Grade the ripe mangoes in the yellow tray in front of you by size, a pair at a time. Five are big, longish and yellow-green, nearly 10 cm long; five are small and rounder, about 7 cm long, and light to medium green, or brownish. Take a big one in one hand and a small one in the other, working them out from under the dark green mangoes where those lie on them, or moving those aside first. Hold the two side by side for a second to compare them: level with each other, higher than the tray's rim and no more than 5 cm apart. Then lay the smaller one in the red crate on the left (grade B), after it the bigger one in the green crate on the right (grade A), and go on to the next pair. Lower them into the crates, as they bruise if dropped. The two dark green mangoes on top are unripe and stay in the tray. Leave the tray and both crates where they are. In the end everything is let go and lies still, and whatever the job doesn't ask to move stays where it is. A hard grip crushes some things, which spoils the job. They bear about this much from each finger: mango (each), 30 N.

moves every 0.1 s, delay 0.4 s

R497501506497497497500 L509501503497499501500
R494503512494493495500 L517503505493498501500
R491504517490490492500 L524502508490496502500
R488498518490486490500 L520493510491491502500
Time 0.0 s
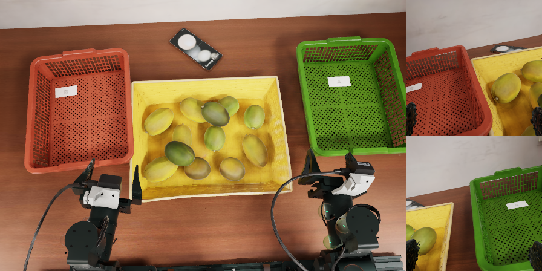C570 R565679308501514599598519496090 L445677301506512599598517492090

R485487520492484489500 L519484513493488501500
R485482521494482488500 L518484514493486501500
R485482522494482488495 L520485515494486500500
R485482523495482488495 L522484515495487498500
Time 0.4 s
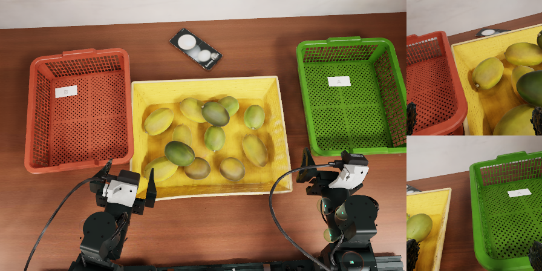C570 R564685311497526597599515499090 L454683302512526596597519483090

R485484523494482488500 L524484515494488498500
R487485524494482488500 L527485515493489497500
R488485524495482488500 L531484516494490496500
R488485525495482488500 L534485516495491495500
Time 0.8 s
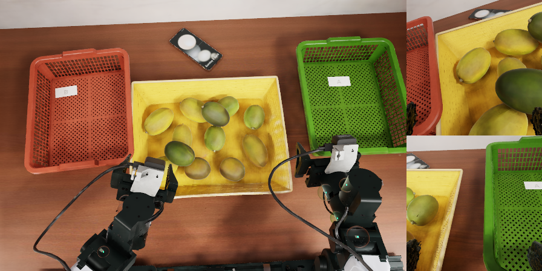C570 R560686316486541590599507512087 L464685305504541591596524484090

R488484526495482488500 L536487515494492495500
R487484527495482488500 L537489515493492496500
R487485527496482488500 L538489516493492495495
R486486527496482488500 L540489516494492495495
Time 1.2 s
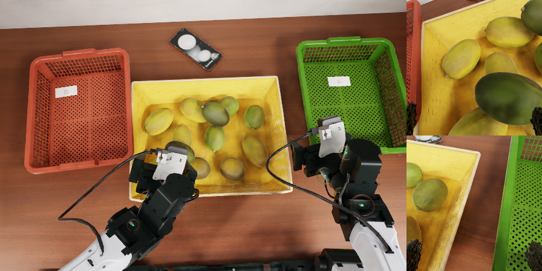C570 R557689322477558578596500528086 L473686308495555584595528487090

R486487527495481489495 L541490515493493495500
R486488527495481489495 L542492514493494495500
R487487527495482489500 L541493513492494495500
R487488525496483490500 L538495511492495495500
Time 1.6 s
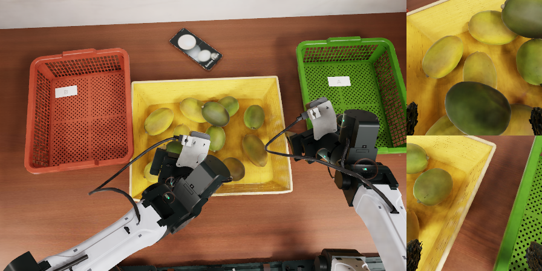C570 R554689328473571565590495543086 L483687312488566575595530488087

R491488522500487492500 L531495509495496494500
R494489519499487492500 L525495506494496495500
R494491516495485490500 L521495504492496497500
R494491519494484489500 L522495505490496497500
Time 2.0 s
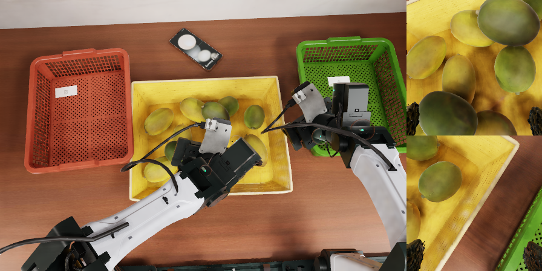C570 R551690333470582549581494559082 L493688315482574565594532490086

R494491520495483489500 L521496506490495497500
R495492519495483490495 L520497506490495497500
R495492519495484490495 L519498506491495497500
R495493517498487492500 L515498506493496496500
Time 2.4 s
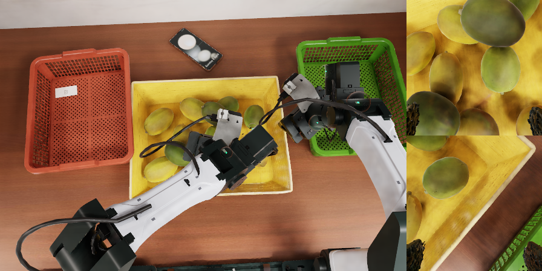C570 R549690335472589535572496569082 L498688317479580556594532490086

R495494517499488493500 L514498506494496496500
R495494515498489494500 L512498507494495497500
R496495515499490495500 L512498507496496497500
R496495513502493497500 L509499506498496497500
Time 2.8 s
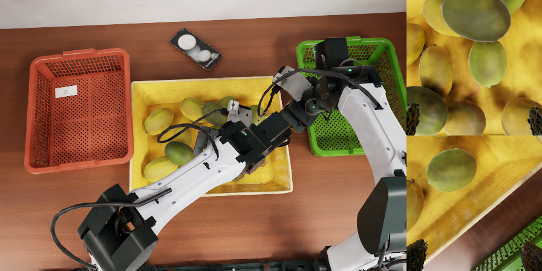C570 R548690338476595520561499579078 L503688317476586545594532488086

R497495510503495498500 L505498505500497497500
R497494508503497499500 L504497506501497497500
R497494508503497500500 L503497506501497498500
R497495508502498500500 L503497506501498498500
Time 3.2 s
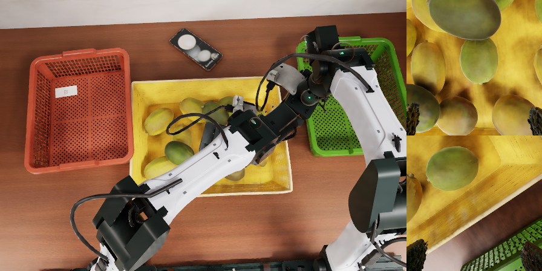C570 R547690340480597513554500584077 L505688317475589538594531487086

R497496506 L502498504
R498499503 L501499502
hold
hold
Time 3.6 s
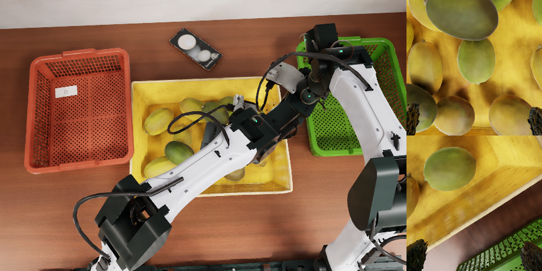C570 R547689342481597514552498586077 L506688318476590537595530488086

hold
hold
L498508503
L496516506500502500500
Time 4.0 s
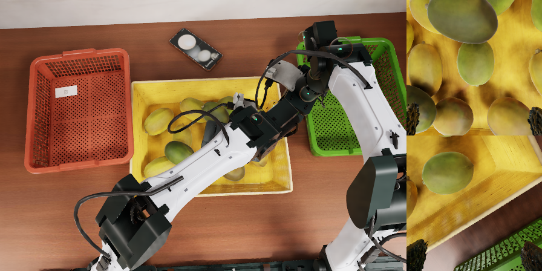C570 R546689343481597514551497586077 L506687318477590537595529490086

L492527508500504501500
L486536505498507504500
L484537503497508505495
L484535503497509504500
L485534504497508504500
L486534504497506504500
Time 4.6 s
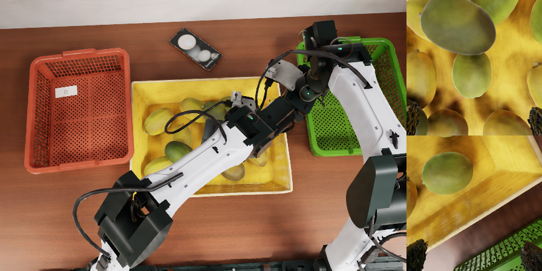C570 R546688343481597514551497586077 L506692322479589539596526491086

L489530503497505504500
L490529500496505504500
L491524498496504504500
L492520498497504504500
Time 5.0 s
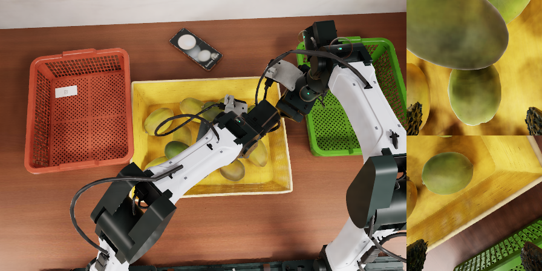C570 R546688343481597514551497586077 L503702326481589541596526487081

L494517498497503503500
L495515498498503503500
L496513499498503503500
L497512499498503503500
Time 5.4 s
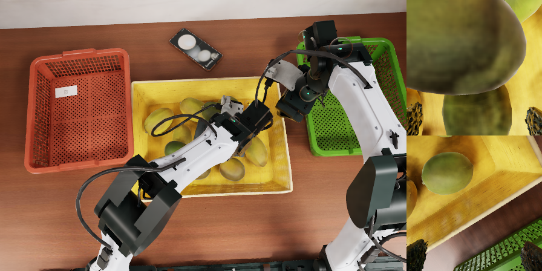C570 R546688343481597514551497586077 L501708328480590540595527486081

L497510499498503502495
L498506499499503502495
L498503499499503501492
L499503498499503501492
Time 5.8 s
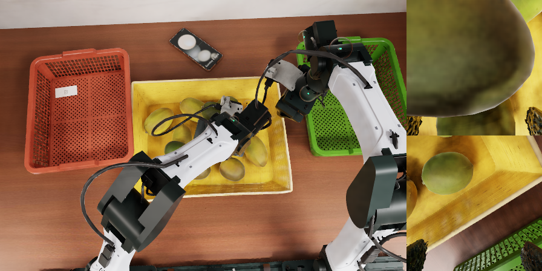C570 R546688343481597514551497586077 L501711329480590539595528485081

L499503498499502501492
L499503498499502501492
L498503498499502501492
L499503498499502501492
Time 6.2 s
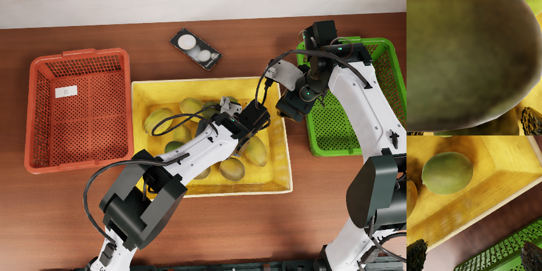C570 R546688343481597514551497586077 L500712329479590539595528485072

L498503497499501501492
L498503497499500501492
L497503497499500501492
L498503498500500501495
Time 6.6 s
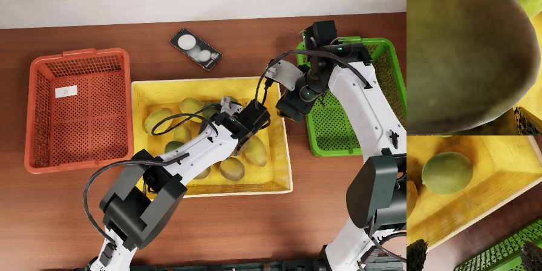C570 R546688343481597514551497586077 L501713329480590539594528483060

L498503498500500501495
L498501494499500501506
L499498490
L501494488
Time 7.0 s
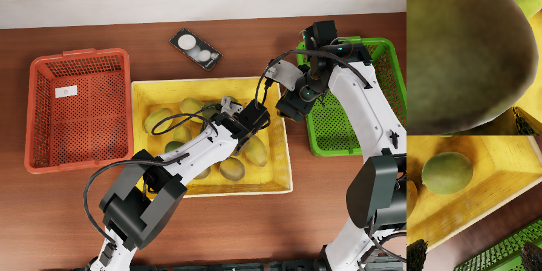C570 R546688343481597514551497586077 L501713329480590539594529483057

L502490487
R491500500 L502483484
R481500501 L504476483
R472500502 L500463484502499496500
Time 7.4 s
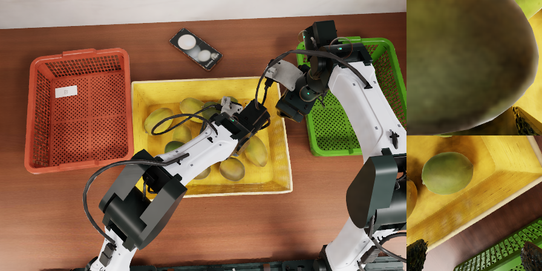C570 R546688343481597514551497586077 L501713329480590539594528483057

R468500502 L496451485503498493500
R478500502 L498451491505498492500
R480500503 L492451495505497488500
R479500504501502499500 L481457493502497486500
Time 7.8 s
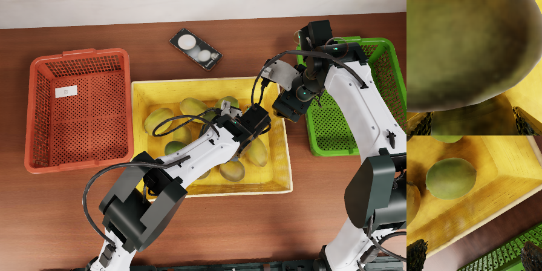C570 R543688343480597514550498587077 L499712325477591535593532481057

R479501504 L478463492500497486500
R475501504 L477462495500497483500
R472500505501503498500 L478465493499498482500
R468500505501503498500 L476466492498499480500
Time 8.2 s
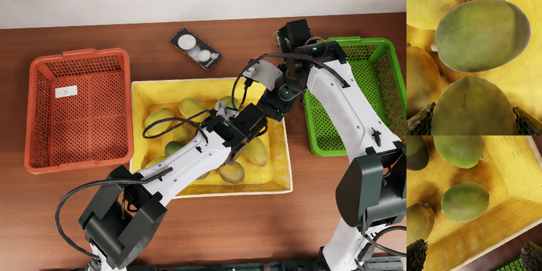C570 R534688343480597513549498587077 L496703320481592534594527481057

R466501504501503498500 L474468492497499481500
R467502503500503499500 L473473493496500482500
R468502503500503499500 L476478492495500482500
R468501504500503498500 L484483491494501482500
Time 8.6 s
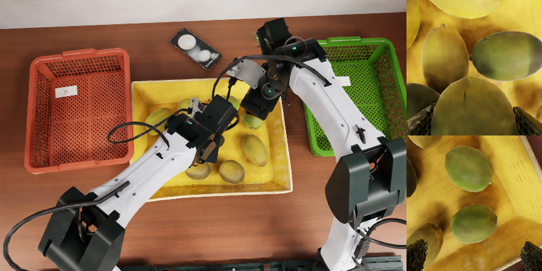C570 R524688344480597514548498588077 L487695317495595530598510485057

R467501504501503498500 L490486491494501481500
R479501504501503498500 L497490491496502487500
R482501503500503498500 L499490491496502486500
R484500504501503498500 L499490491496501486500
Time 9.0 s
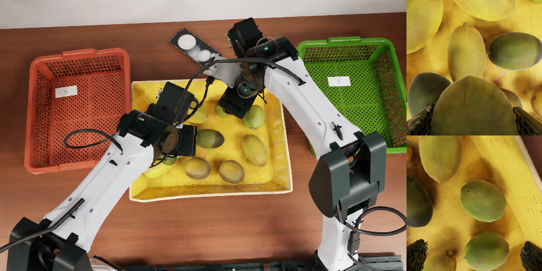C570 R512688345480597514548498588077 L478688317513595527599489490057

R485501504501503499500 L498490493497500488500
R488502501 L497489492496500487500
R491502501 L496488492496500485500
R491501503 L495487493496499484500
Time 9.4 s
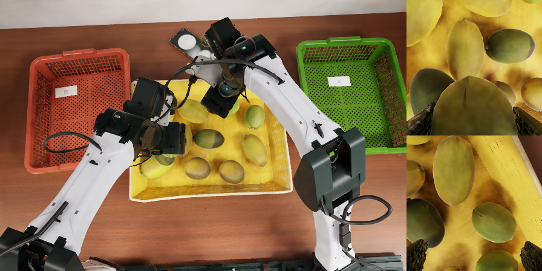C570 R503688346480597513549498587077 L475686317527594523596474492057

R490501502 L495487493497500484500
R493502501 L499487494499501489500
R495502501 L502488495500502493500
R495502502 L505489495501502496500
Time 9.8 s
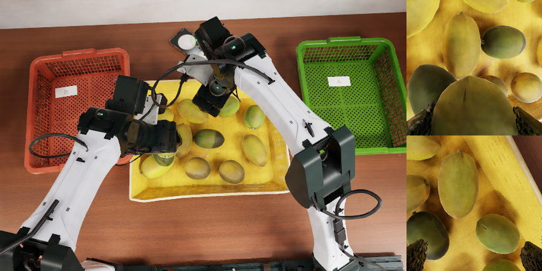C570 R498688346480597514550498587077 L473685316539590519592461496057

R495502502 L505489497502502496500
R494502501 L504489498502501496500
R493502501 L504489498502501497500
R494502501 L503490499502501497500
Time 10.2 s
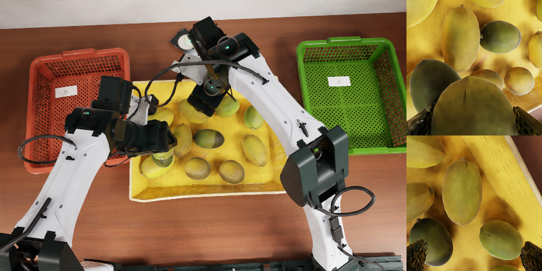C570 R496688346480597514550498587077 L471685314546587515589454499057

R496502501 L503490500503501498500
R499502501 L502491501503500498500
R501502501 L501494501
R501502501 L500497501
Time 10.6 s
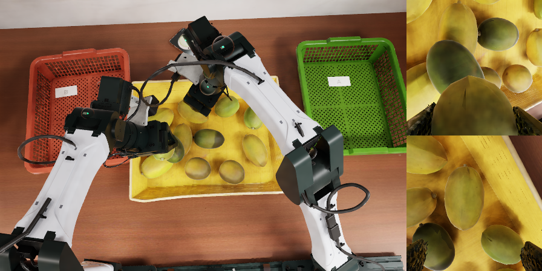C570 R493688347480597514550498587077 L472685314547587514588452498057

R501502501
R501502501
hold
hold
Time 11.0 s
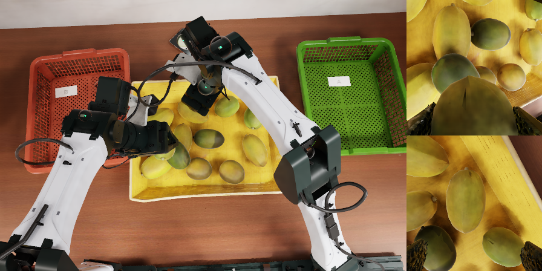C570 R493688347480597514550498586077 L472682313549586516587451497057

hold
hold
R498508499498499503500
R496517499496499506500
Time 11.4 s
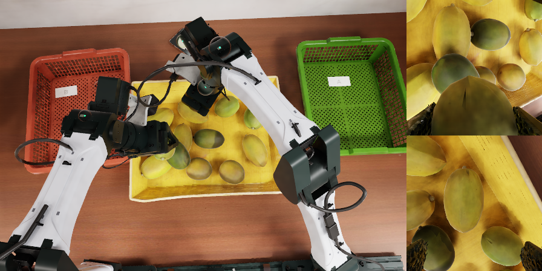C570 R493689347482597514551497586077 L472682314549585516587450497057

R495528496493499509495
R497537491489499511495
R498537491488499511500
R499536492489499511500
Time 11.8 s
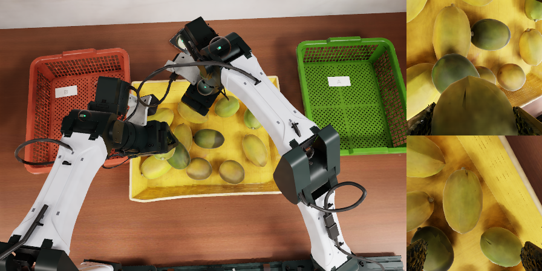C570 R492689348480597515551497586077 L472682314549585516587450497057

R497535493491499508500
R496537492493499505500
R496532493494500503500
R497527493495500502500
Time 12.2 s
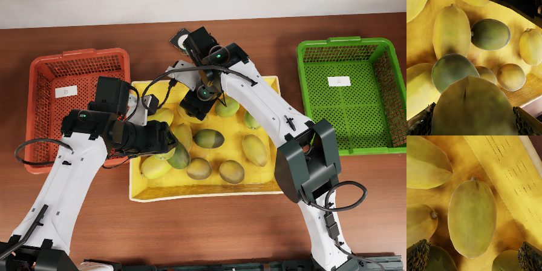C570 R489699347471595510550506587073 L472682314549585516587450497057

R498522494496500501500
R499519494496500501500
R499517494496500501500
R498516494496500501500
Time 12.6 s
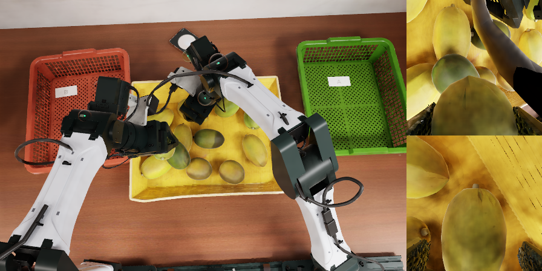C570 R487708347466594506549512586073 L472682314549585516587450497057

R497514495496499501500
R496513496496499501500
R496508497497499501495
R496502498499499502495
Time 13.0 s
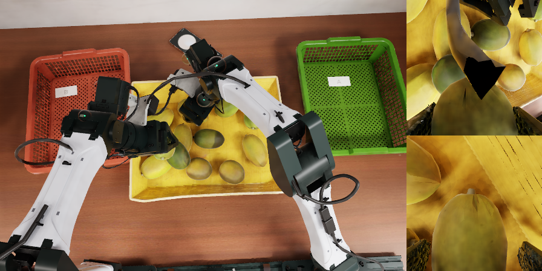C570 R486712348466594506550512586073 L472682314549585516587450497057

R496497499500499503492
R496497498499499502492
R497497498499499502492
R498497500500500502492
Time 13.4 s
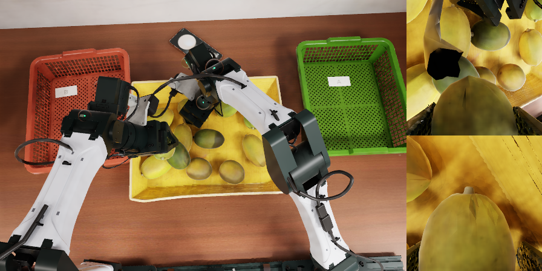C570 R486716347468595504550514586070 L472682314549585516587450497057

R499498500500500502492
R500498500500500501492
R500498500500500501495
R500498500500500501495
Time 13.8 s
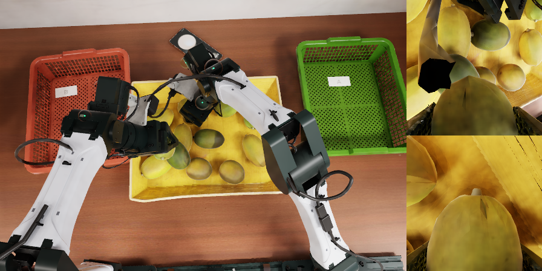C570 R485716347467594503549515586059 L472682314549585516587450497057

R497490504500500501506 L496498505
R494481508 L492497509
R497467509500501502500 L492495514
R500457509501502503500 L494498517
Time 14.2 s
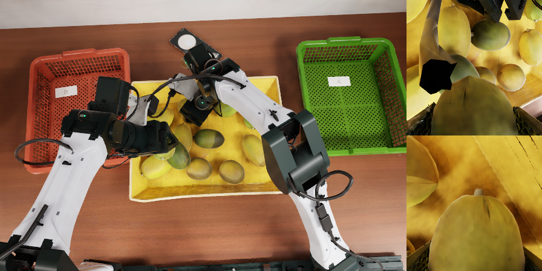C570 R485716347466594503549515586058 L472682314549585516587450497057

R501467505501502502500 L498502512498503500500
R508464504499508504500 L500504512498504500500
R517459503497515506500 L502504514498504500500
R516460504498514506500 L502504512499503500500
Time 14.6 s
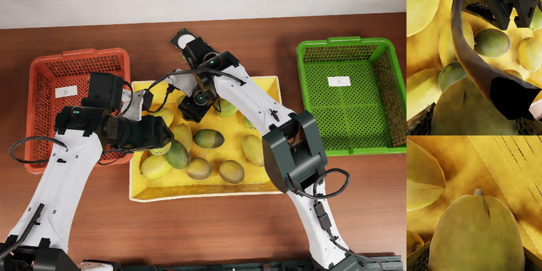C570 R485711347467594501549516586058 L470680317549585519587451499057

R518450498498517507500 L503505512498503500500
R519449487497517507500 L503505513498503500500
R515457484496515506500 L504505512499503500500
R511461484495517507500 L504507511498503500500
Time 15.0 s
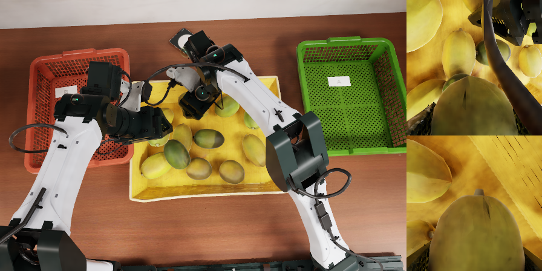C570 R487706347466594499555521581058 L469680321548585519587451498057

R508468483494519507500 L505506511498503500500
R506474485495517506500 L505506510498503500500
R504475488495519507500 L506507508498503500500
R503477490494521507500 L506506507498503500500
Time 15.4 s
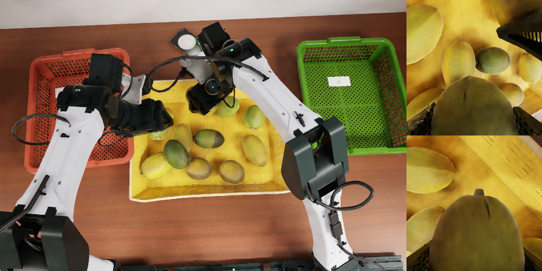C570 R491696345462592501566526571058 L469680325548586518587451498057

R503478489492523508500 L506507508498502500500
R502478489492524508500 L507507508
R502479492495518506500 L506507506
R501479492495518506500 L507507506
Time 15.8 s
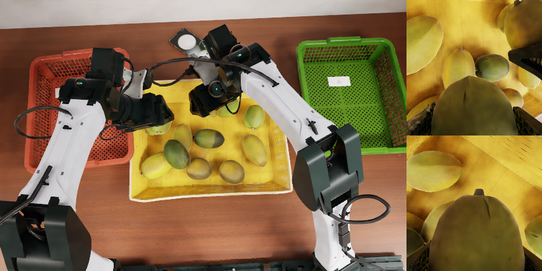C570 R493692340458591502576533556058 L469680329548585519587451498057

R500480492495519507500 L508507507
R501482492495516506500 L508507506498502500500
R501481491495515506500 L509507506498502500500
R500481491496514506500 L509507507498502500500
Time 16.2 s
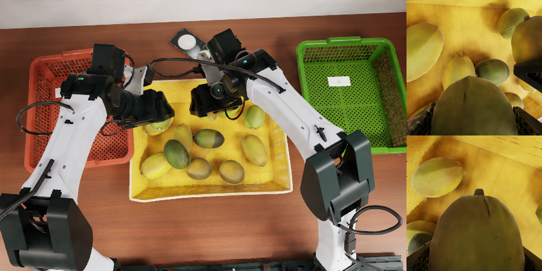C570 R493690338454589505584541536058 L469681331548585519587451498057

R500481491497512505500 L509507507
R500482493499508504500 L508507504498502500500
R500484495501504503500 L508507502498502500500
R499485495 L508506502
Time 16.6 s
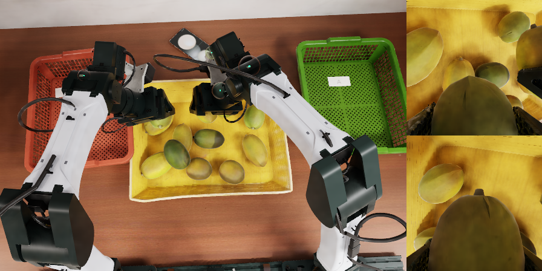C570 R493689337452587507587546519058 L470681333548585519587451498057

R499486495 L508506502
R499485495503500502500 L507506502
R499487496503499501500 L505506500
R499492498 L503503500
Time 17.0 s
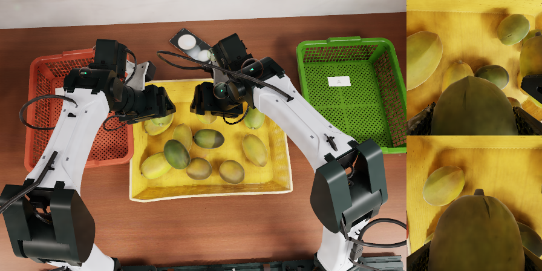C570 R493688336451587508587549510058 L470681334549585519587451498057

R500498499
hold
hold
hold
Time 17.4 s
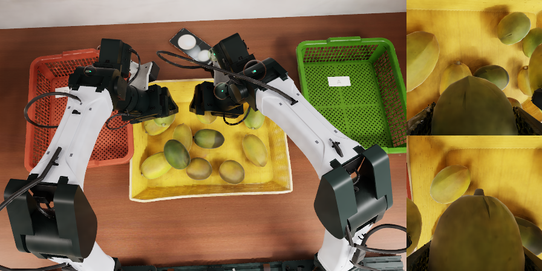C570 R493684335449586510586550511058 L472683334549586517587451498057

hold
hold
hold
hold
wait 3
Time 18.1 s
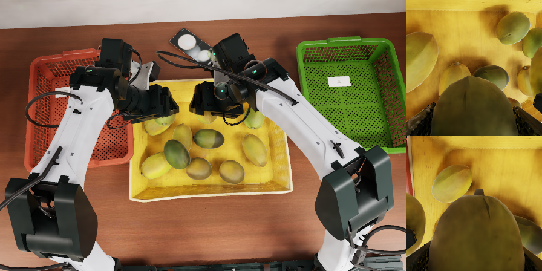C570 R493684335449586510586550511058 L472683334549586517587451498057

R509500501 L491501500501500503500
R517500501501501498500 L481502500501500506500
R529499500501501497500 L467504499502499510500
R540497501502502496500 L455505500504499514500
R547495504504503496500 L446505501505499517500
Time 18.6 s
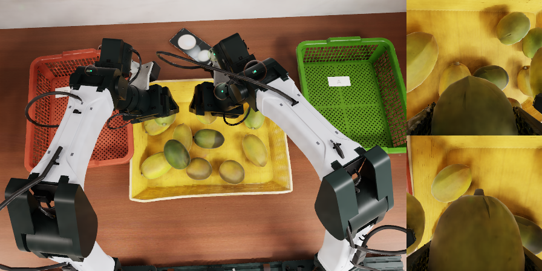C570 R493684335449586510586550512058 L472683334549586517587451498057

R537495504504502497500 L454504498505500515500
R534497501503501497500 L458503496505501514500
R533499500502501497500 L458502495504501514500
R537500499502501496500 L454502493504500515500
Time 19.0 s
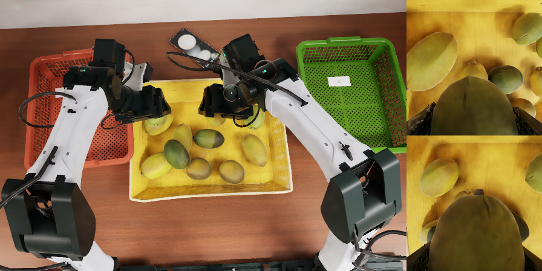C570 R500684334452587510588547511058 L465684335542589518591458498057

R538498501503501496500 L452502492504500516500
R538498500503501496500 L452501491504500516500
R538498500503501496500 L452501492505500517500
R538499500502501496500 L451501492505500517500
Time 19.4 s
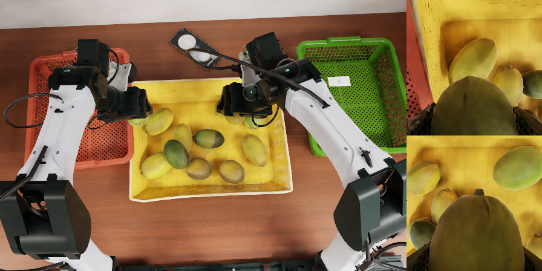C570 R511683334455588513589544511058 L453686336531593520595469498057

R538500500502501496500 L451501491504500517500
R538500500502501496500 L451501491504500517500
R537500499502500496500 L452502490504501517500
R537499499503500496500 L453504489503501517500
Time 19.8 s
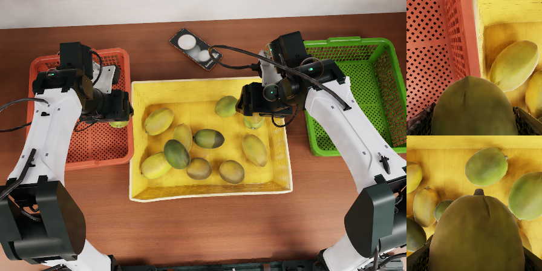C570 R522682335458590516591540511058 L441688336518595524598482499057

R537500498503500496500 L453506488503500517500
R537500498502501496500 L453510487502500517500
R537500498502501496500 L454513485502499517500
R537501498502501496500 L456517483501499517500
